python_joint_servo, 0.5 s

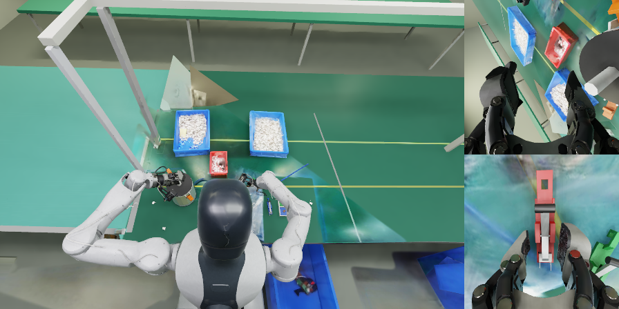R joints -20 -59 0 -55 -31 -33 34, 519 -162 18, 17 40 -90, 91 -42 -1, 37. L joints -5 -4 5 -108 119 -14 45, 416 250 337, 34 -74 -58, -20 55 -81, 57. Camera -108 -20 1408, 55 -1 -84, 2 -100 2
right.servo_j([-0.348, -1.028, 0.001, -0.961, -0.548, -0.572, 0.597])
right.gripper.move(0.037)
left.servo_j([-0.084, -0.068, 0.081, -1.885, 2.077, -0.241, 0.792])
left.gripper.move(0.057)

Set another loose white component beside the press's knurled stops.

left.servo_j([-0.294, 0.147, 0.188, -1.927, 2.091, -0.410, 1.113])
